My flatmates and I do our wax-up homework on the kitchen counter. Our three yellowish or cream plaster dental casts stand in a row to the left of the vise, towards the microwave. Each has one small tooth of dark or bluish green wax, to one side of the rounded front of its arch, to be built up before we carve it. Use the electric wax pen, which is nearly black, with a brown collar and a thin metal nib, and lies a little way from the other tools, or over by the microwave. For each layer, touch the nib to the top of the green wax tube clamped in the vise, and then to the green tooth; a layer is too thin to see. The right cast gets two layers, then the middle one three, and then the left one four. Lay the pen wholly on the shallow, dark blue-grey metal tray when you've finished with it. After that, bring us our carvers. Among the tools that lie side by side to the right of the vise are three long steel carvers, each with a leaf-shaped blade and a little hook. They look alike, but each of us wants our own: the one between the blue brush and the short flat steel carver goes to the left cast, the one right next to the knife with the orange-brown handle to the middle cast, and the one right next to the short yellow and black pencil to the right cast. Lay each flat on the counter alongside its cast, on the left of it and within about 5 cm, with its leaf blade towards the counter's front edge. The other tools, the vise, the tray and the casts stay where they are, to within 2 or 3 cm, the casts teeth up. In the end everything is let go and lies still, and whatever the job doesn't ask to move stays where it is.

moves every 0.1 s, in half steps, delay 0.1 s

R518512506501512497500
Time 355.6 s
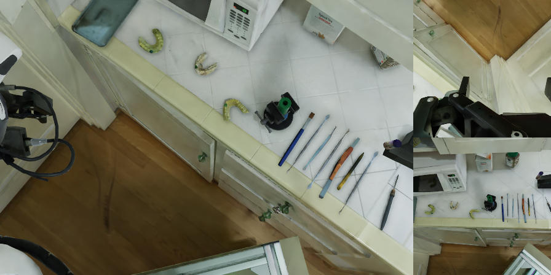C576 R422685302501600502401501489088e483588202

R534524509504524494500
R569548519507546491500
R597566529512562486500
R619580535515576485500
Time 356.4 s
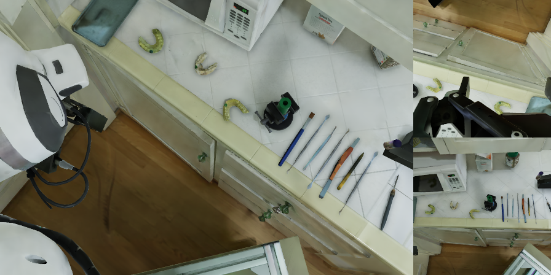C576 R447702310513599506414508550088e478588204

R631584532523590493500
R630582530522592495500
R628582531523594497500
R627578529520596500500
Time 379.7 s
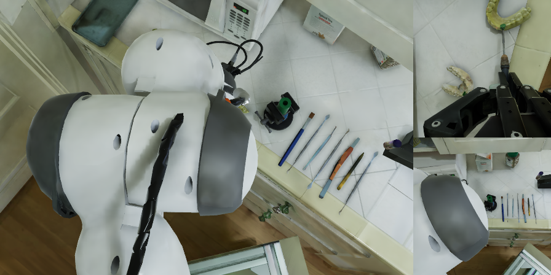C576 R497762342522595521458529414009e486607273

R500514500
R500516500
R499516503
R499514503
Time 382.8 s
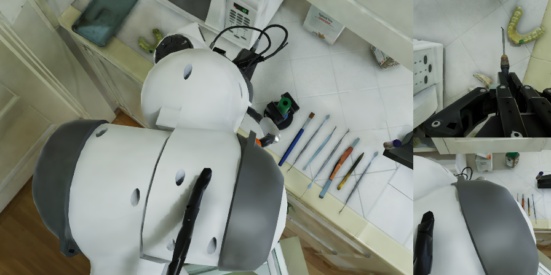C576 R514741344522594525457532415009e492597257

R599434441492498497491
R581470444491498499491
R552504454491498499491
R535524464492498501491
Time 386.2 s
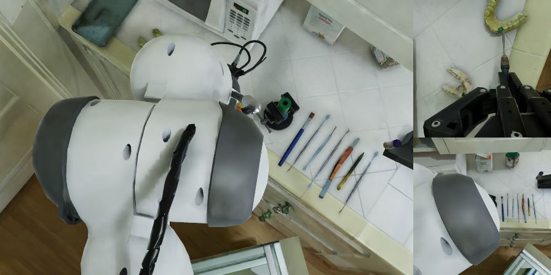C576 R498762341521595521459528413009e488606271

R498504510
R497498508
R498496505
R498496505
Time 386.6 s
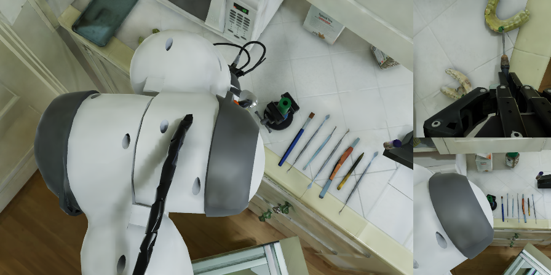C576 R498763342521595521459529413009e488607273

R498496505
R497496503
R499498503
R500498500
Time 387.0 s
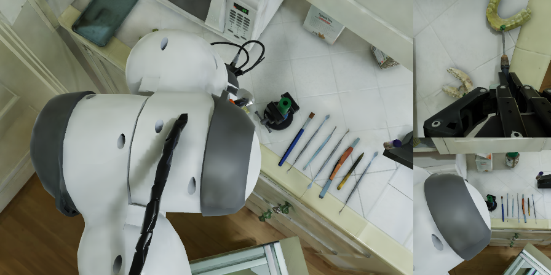C576 R498762342522595522459530414009e487607273

hold
hold
R504502498
R504506498
R502510499
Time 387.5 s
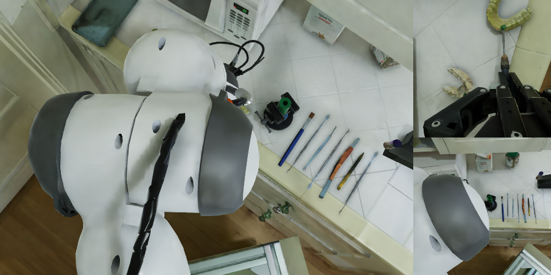C576 R498762342522595522459530414009e486607273

R500512500
R498512501
R496512502
R497510503
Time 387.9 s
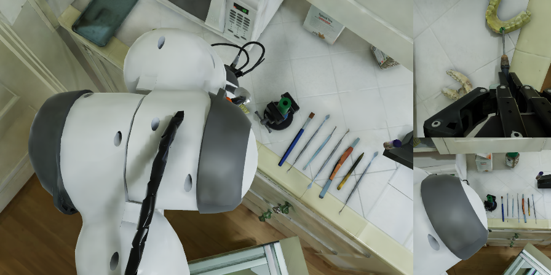C576 R499763342523595522459530414009e486608274

R497508503
R497506503
R498504501
R498504501
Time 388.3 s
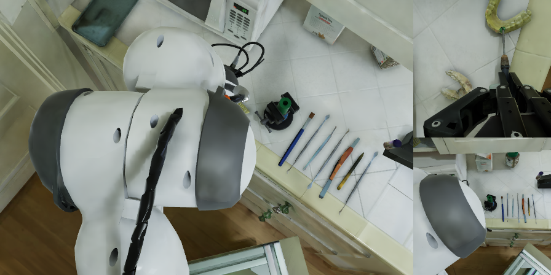C576 R499764342523595522459530414009e486609274

R498504501
hold
R498504501
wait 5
R500480494
R502458490
R524416485
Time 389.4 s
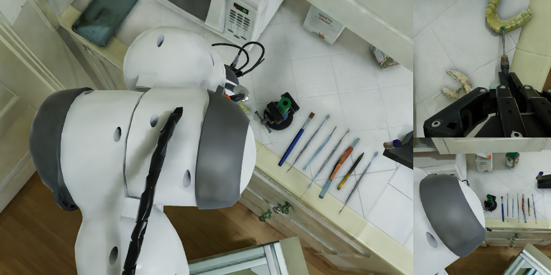C576 R499764342522595522459530414009e487607273

R547376478
R586348468
R616336456496500495491
R625354445495500493491
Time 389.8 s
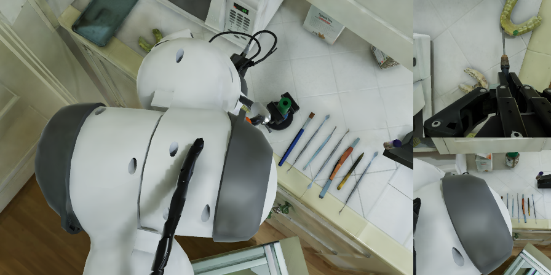C576 R509747345521595524457531415009e492600262

R621378438493498494491
R599424437491498495491
R581462440490496498491
R554496447490496498491
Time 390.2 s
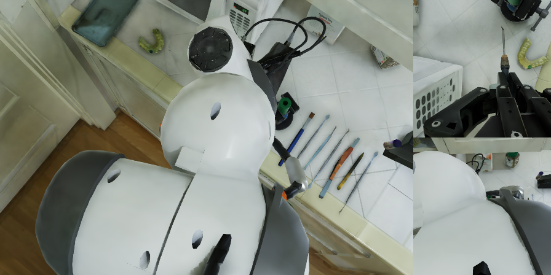C576 R525736342522594525458532415009e495594252

R535514455491498499491
R518518466494498500491
R511520476
R509514481
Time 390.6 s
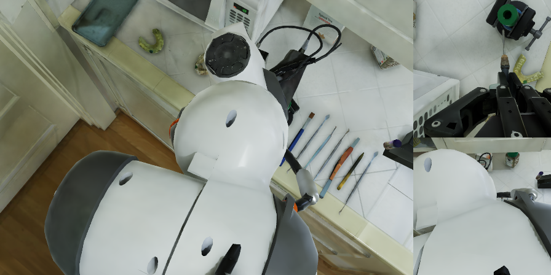C576 R528739338522595522457530415009e496594251

R508510484
R508502488
R506498489
R504498490
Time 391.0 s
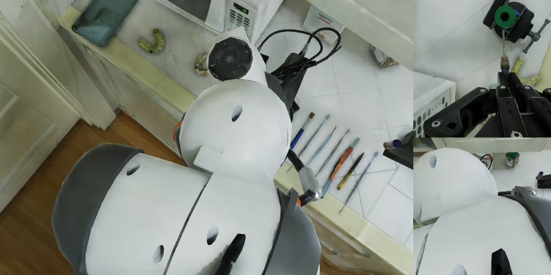C576 R529740338522595522458529414009e497595252

R504498490
R504498490
R504498490
R504498490
R504498490
R502498490
R501498491
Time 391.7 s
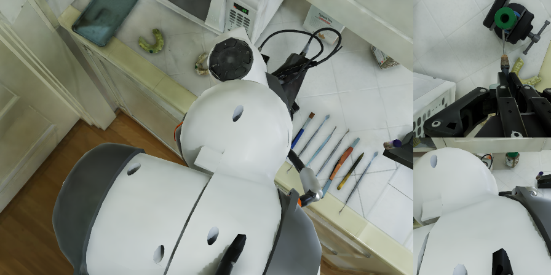C576 R529740337522595522458529414009e497595252

R501498491
R499498492
R499498492
R498498494
R498496494
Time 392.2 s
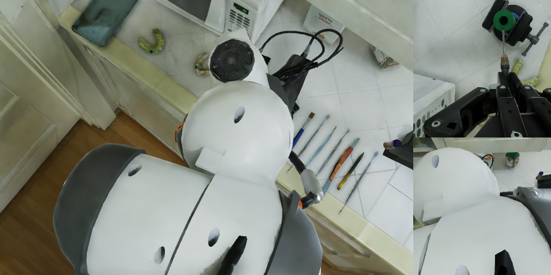C576 R530740337522595522458529414009e497595252

R497496499
hold
hold
R499498503
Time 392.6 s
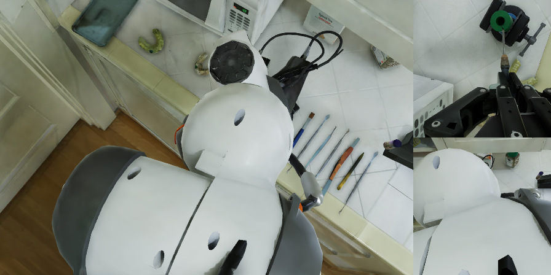C576 R529740336522595521458529414009e497595251

R500498504
R502498504
R502498504
R502498504
R502498504
R496482506
R489468511
R465470526
R443478535
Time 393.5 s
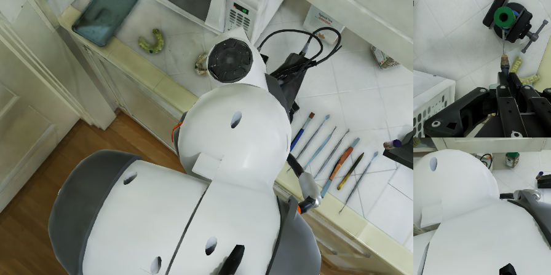C576 R527737338522595523459530414009e496594251

R410502553
R385524572
R365542587
R361560598
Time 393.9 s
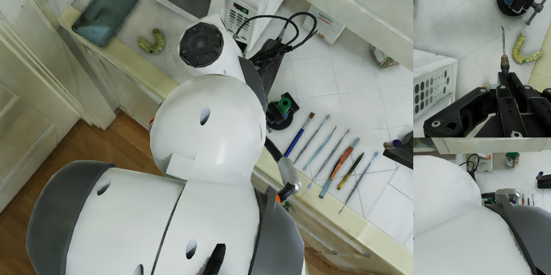C576 R512736345521595523460530413009e492595253

R363574603
R369582605
R383590599
R397594591
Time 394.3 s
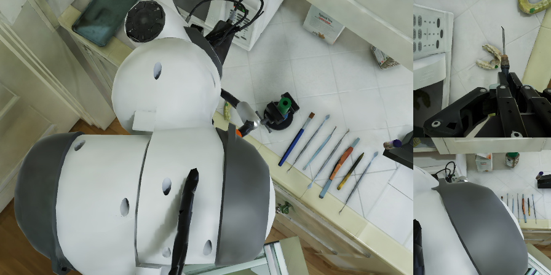C576 R488745359520595522460529413009e487602265

R424592573
R445590560
R468580544
R485572532
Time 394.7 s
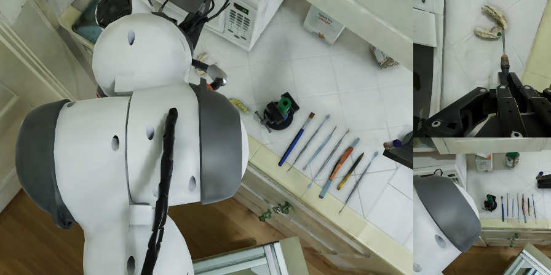C576 R478755366520596522460528413009e484609275

R497558523
R501546517
R499534513
R498526512
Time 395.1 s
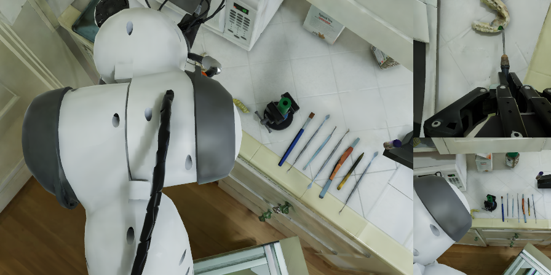C576 R478759367521596521459528413009e483613279

R498522510
R499520509
R499520507
R499520507
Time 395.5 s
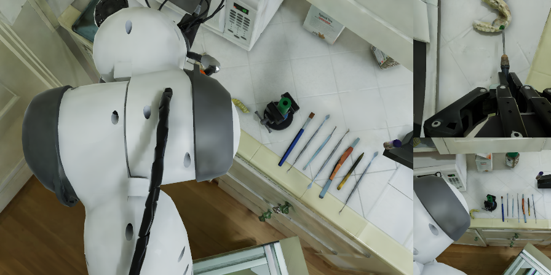C576 R478760368522595521459529413009e482614280

R498516505
R500508504
hold
hold
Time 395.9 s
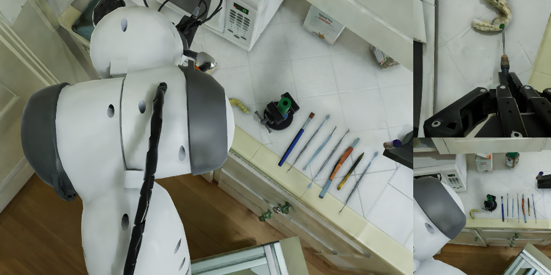C576 R478762369523595521459529414009e481616281

R500496500
R499496498
R498498496
R498498496
R498498496
R498498496
R498498496
R498498496
R500502496
R503506497
R503510497
R503514497
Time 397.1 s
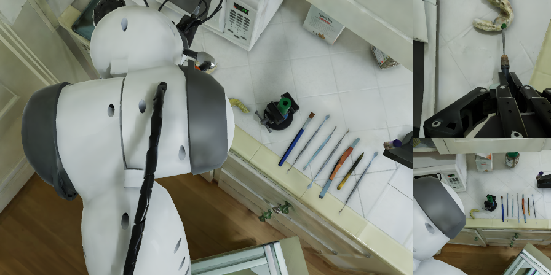C576 R478762369523595521459529414009e481616281

R503516497
R503516497
R502514499
R500512500
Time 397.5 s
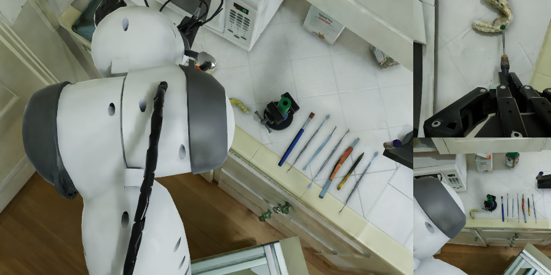C576 R479763368522595521459529414009e481616281

R500510500
R500508500
R500508500
R501508502
R501506502
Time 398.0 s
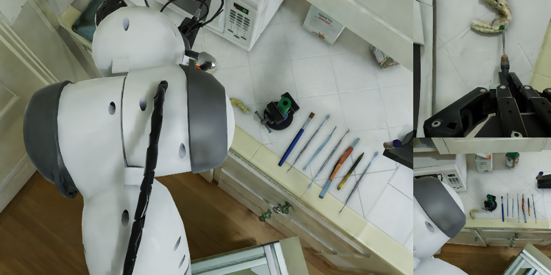C576 R479764368522595521459529414009e481617282

hold
hold
R500500504
R500498504
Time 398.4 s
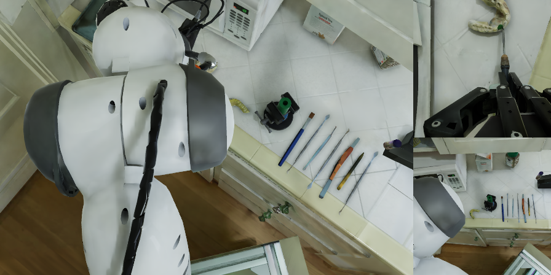C576 R479764368522595521459529414009e481617282

R500498504
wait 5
R505482491
R509462485
R537432465
R566406444
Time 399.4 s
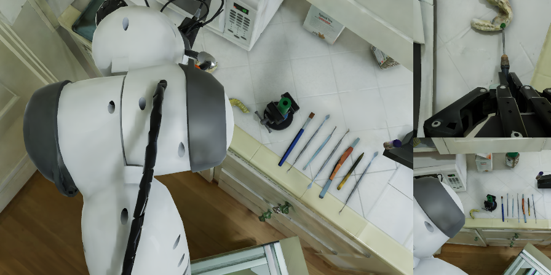C576 R480761369522595522458530414009e483614279

R600392419
R620388399
R629396389
R626404386498496505491
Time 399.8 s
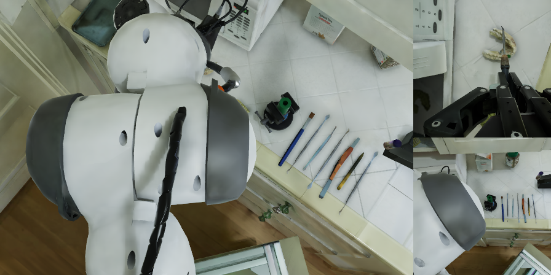C576 R496750362524594522458531415009e488606271

R621412386498496505491
R619418387498496505491
R605430395500496504491
R594442404
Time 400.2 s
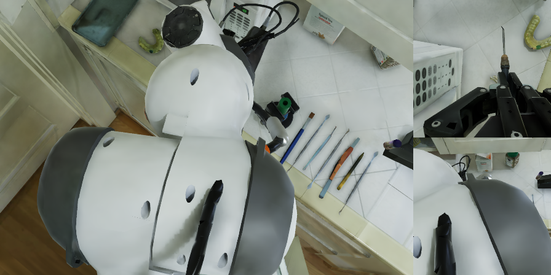C576 R517739349523595522458530415009e494597258

R570464419
R554484432
R532502447
R520516461
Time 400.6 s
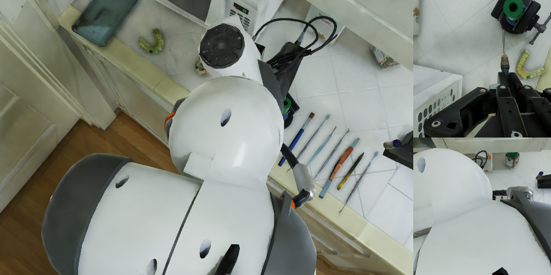C576 R528737340523595522458530414009e496594251

R510518472
R507518482
R503516488
R501512491
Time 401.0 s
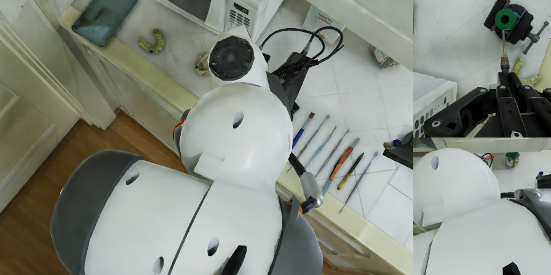C576 R530739337522595522458529414009e497594251

R498508494
R498502496
R497500497
R497500497
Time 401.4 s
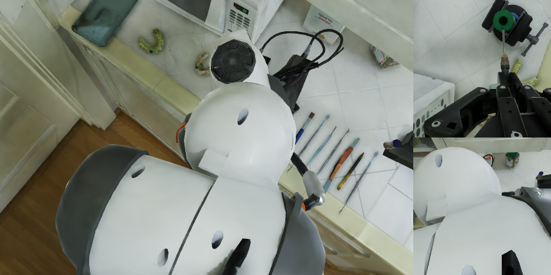C576 R530740337522595522459529414009e498595252

R497500497
R498500496
R498500496
R498500496
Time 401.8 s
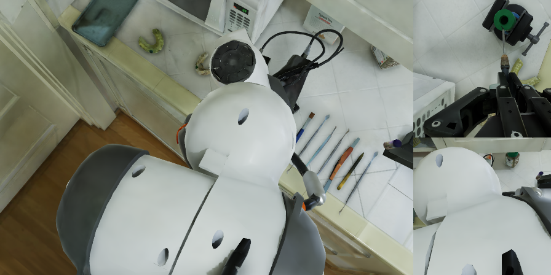C576 R530740337522595522459530414009e498595252

R498500496
R498500496
R498500496
R498500496
R498500496
R491486499
R486470504
R463470520
R445470534
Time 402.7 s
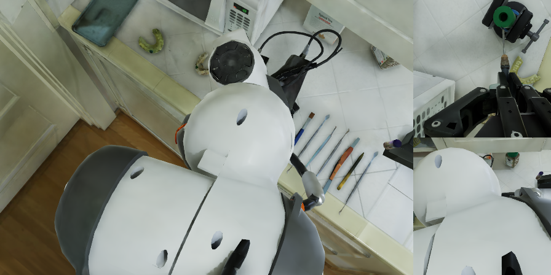C576 R526739339520595524459530414009e497595252

R416488553
R392506569495504498491
R374524588495504498491
R369540601494502496491
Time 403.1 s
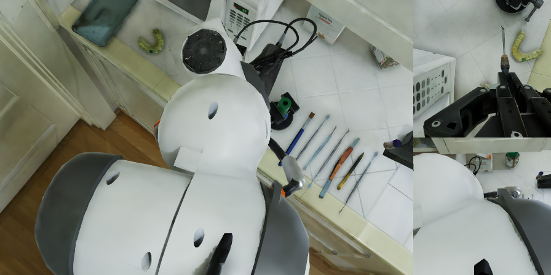C576 R508739347519595524459530414009e493596256

R373556606496502495491
R378564608496504495491
R393572601496504495491
R406574596498504494491
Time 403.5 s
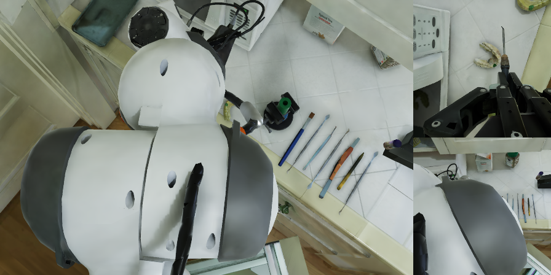C576 R488747359519595523459529413009e488603267

R434572580498504494491
R454568565498502494491
R477560549498502494491
R492550538500504494491
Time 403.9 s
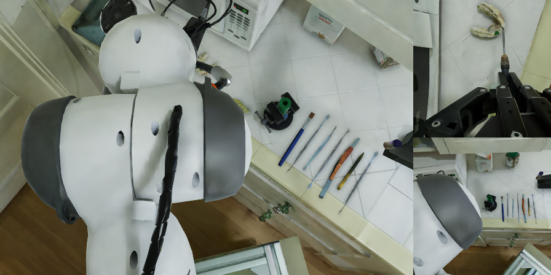C576 R479756365518596523459528413009e485609275

R502536530500504494491
R505526526500502494491
R503514523
R502506521
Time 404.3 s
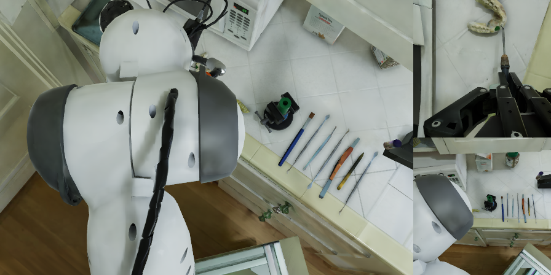C576 R479761366519596522459528413009e484613279

R503502518
R503500516
R503500516
R504502514
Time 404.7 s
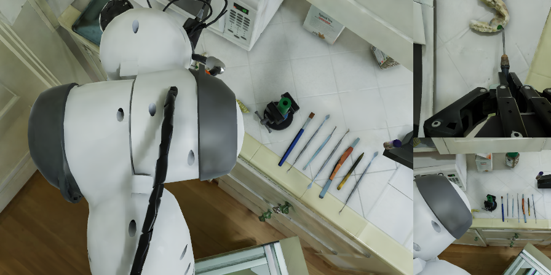C576 R479761368519595523459529413009e483614280

R503502507
R503502503
hold
hold
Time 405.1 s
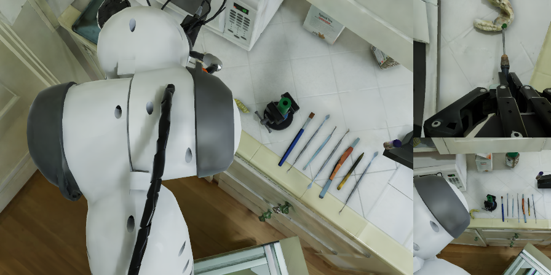C576 R479761369521595522459529414009e483615281

hold
R502502499
R500506500
R500510500
R500514500
R498514501
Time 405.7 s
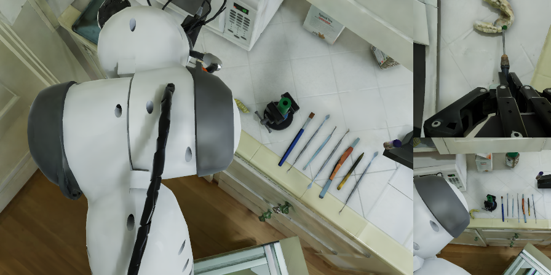C576 R479762369522595522459529414009e483616281

R496512502
R496508502
R496504502
R496502502
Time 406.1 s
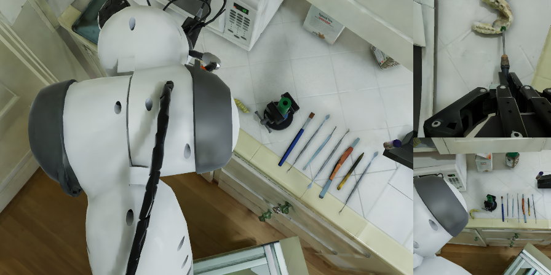C576 R480764368522595521459529413009e482616282

R496500502
R496500502
R496500502
R496500502
R496500502
R496500502
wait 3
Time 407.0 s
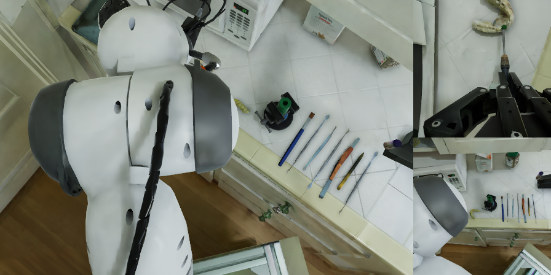C576 R479764369521595522459529414009e482617282

hold
R505482491
R508462484
R536434463
R563408443
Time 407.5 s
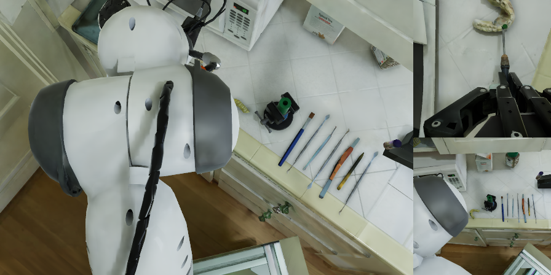C576 R480762369521595523459530414009e484614280

R597394420
R618390405
R627396394
R627404390
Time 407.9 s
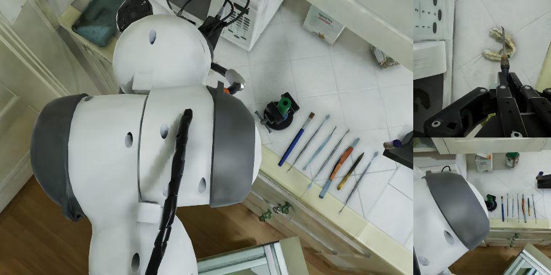C576 R499748360523595523458531415009e490604268

R622412388
R618418389
R607432399
R595442406
